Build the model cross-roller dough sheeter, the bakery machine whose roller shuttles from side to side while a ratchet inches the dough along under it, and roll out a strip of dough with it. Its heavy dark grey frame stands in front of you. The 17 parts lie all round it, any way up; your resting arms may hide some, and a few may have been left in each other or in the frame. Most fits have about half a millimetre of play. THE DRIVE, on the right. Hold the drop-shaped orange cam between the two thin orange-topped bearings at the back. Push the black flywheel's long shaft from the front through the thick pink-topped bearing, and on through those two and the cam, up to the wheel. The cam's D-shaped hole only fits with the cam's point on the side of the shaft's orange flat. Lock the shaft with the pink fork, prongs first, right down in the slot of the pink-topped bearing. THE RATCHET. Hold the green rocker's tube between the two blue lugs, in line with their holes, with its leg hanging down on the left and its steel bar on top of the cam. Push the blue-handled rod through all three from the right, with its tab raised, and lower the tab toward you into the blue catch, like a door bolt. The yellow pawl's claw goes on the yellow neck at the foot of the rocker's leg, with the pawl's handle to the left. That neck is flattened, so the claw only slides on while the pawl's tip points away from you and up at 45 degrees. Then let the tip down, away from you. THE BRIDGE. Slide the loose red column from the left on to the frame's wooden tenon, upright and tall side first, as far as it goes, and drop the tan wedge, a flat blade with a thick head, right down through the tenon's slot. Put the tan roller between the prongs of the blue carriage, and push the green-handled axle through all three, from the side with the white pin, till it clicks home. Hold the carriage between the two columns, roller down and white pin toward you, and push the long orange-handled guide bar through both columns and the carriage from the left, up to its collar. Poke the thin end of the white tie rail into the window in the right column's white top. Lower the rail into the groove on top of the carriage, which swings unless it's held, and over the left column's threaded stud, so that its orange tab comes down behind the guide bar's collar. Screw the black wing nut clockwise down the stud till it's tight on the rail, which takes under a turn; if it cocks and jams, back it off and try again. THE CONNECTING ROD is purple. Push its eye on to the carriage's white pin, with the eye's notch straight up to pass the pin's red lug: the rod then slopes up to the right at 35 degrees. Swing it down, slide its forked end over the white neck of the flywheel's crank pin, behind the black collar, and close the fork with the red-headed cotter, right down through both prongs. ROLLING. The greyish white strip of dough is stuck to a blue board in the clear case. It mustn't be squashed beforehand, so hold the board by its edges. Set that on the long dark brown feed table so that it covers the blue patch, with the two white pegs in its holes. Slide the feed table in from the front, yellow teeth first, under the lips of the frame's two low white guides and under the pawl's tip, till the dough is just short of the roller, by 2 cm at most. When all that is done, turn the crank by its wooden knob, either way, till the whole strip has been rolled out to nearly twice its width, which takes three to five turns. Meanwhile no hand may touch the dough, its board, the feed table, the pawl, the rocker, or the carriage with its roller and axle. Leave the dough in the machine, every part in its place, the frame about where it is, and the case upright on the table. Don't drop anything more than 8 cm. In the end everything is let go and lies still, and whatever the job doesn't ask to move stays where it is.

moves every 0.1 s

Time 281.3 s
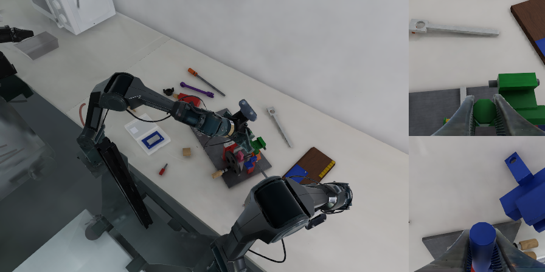C554 R564707336462585536413480454017 L545691386563570533544503410018

L500502499
L500502500
L500502500
L500502500
L499503500
L498504500499499500490
L497505500498498500490
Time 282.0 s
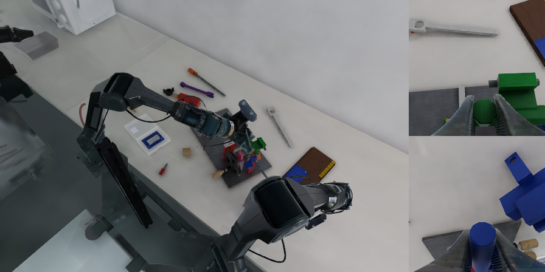C554 R564707336462585536413480454017 L545691386563570533544502410018

L496507500498498500490
L495507500498498500490
L494508499
L494507499
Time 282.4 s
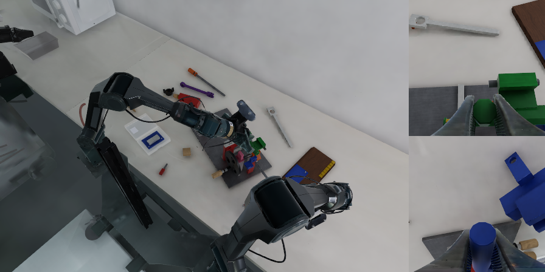C554 R564707336462585536413480454017 L545692386564569533547499412018

L495506499
L496506499
L496506499
L496506499
L496506499
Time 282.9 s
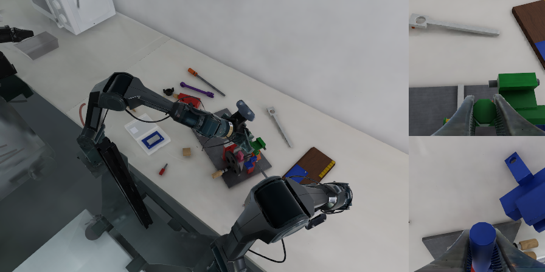C554 R564707336462585536413480454017 L545692386564569533547499412018

L496506499
L496506499
L497506499
L497506499
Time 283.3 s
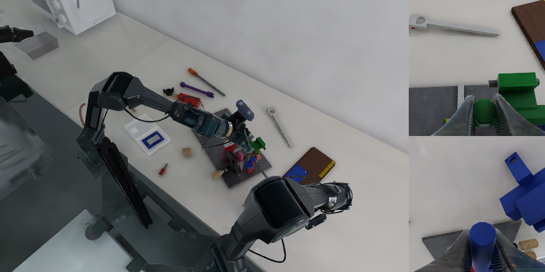C554 R564707336462585536413480454017 L544692386564569533546499411018

L497505500
L497505500
L498505500
L498505499
L498504499
L498504499
L499504499
L499504499
L499503499
L499503499
L499503499
L499504499
L499503499
L499503499
L499504499
L500501500500500500490
L502498501
L504495503
L505494504501501501490
L507492506501501501490
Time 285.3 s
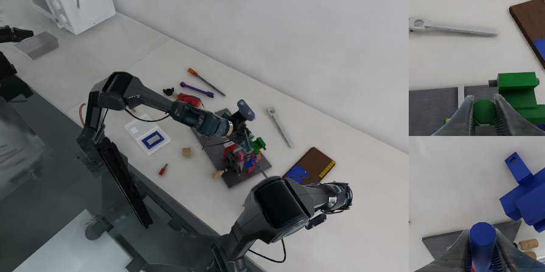C554 R564707336462585536413480454017 L545691386564569532544501410018

L508491507502501501490
L507492507
L505493507
L505494507499497498490
